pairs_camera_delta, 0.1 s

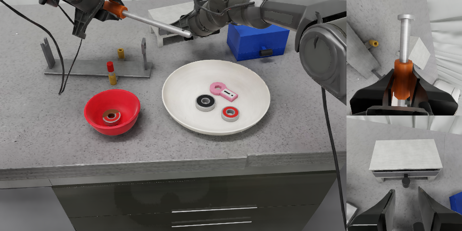R 46 -205 763, -24 -7 97, 94 -25 21, 37. L -122 -221 677, 43 6 90, 38 -92 -12, 24. Camera 480, -2 -69 -72

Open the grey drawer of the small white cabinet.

R: position x=-3 y=-2 z=+12 rotation rx=+0.1 ry=+0.0 rz=+0.3 grip=-1 | L: position x=+0 y=+0 z=+0 rotation rx=+0.1 ry=+0.0 rz=+0.0 grip=-24
